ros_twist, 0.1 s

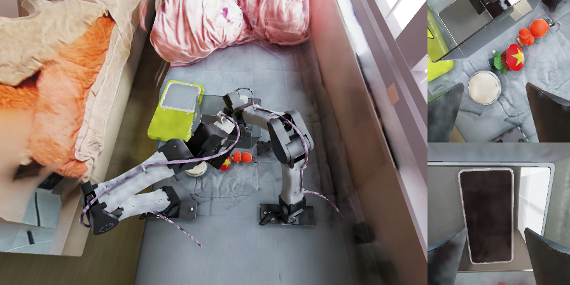R 385 -33 27, 48 -2 -88, -3 -100 1, 83. L 183 70 201, 65 -32 -69, -57 -81 -15, 87. Camera -195 39 940, 48 3 -88, 5 -100 -1

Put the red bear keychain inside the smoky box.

right_twist: {linear: {x: -0.006, y: 0.000, z: 0.175}, angular: {x: -0.02, y: 0.03, z: 0.02}}
right_gripper: {position: 0.084}
left_twist: {linear: {x: 0.000, y: 0.000, z: 0.000}, angular: {x: 0.00, y: 0.00, z: 0.00}}
left_gripper: {position: 0.087}
